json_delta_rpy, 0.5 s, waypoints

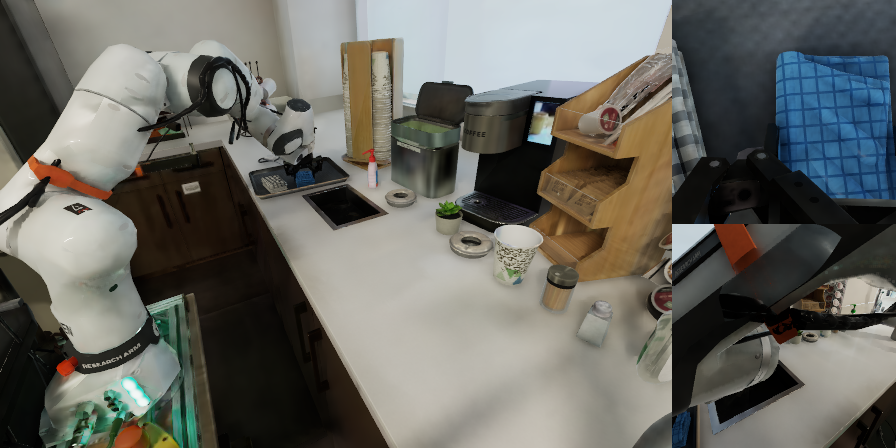R 567 590 29, 11 51 -85, 97 -24 -2, 68. Camera 202 -547 484, 34 80 -49, 90 -43 -9

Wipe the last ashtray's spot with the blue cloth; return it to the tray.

{"arm": {"position": {"x": 3.1, "y": 12.3, "z": -3.0}, "rotation": {"roll": -0.2, "pitch": -1.2, "yaw": 1.7}, "grip": 0.32}}
